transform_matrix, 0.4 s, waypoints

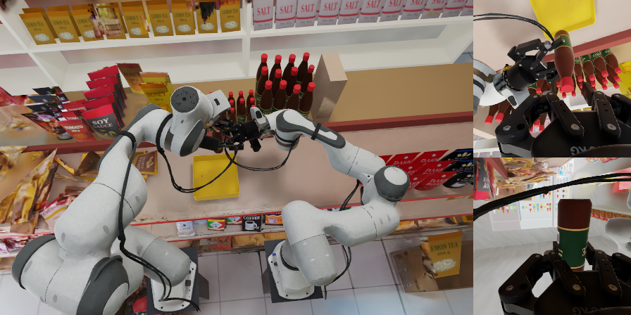R 431 23 267, -27 96 1, -96 -27 0, 44. L 429 23 388, 40 -16 -90, 35 94 -1, 45. Camera -161 -16 1234, 47 -3 -88, -8 -100 -1
right matrix: -0.003 -0.963 -0.270 0.431 0.008 -0.270 0.963 0.023 -1.000 0.001 0.009 0.267; gripper: 0.044
left matrix: -0.850 0.346 0.398 0.429 0.309 0.938 -0.155 0.023 -0.427 -0.009 -0.904 0.388; gripper: 0.045

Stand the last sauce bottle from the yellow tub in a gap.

right matrix: -0.002 -0.963 -0.270 0.433 0.007 -0.270 0.963 0.024 -1.000 0.000 0.007 0.269; gripper: 0.004
left matrix: -0.850 0.343 0.399 0.433 0.307 0.939 -0.153 0.021 -0.428 -0.008 -0.904 0.377
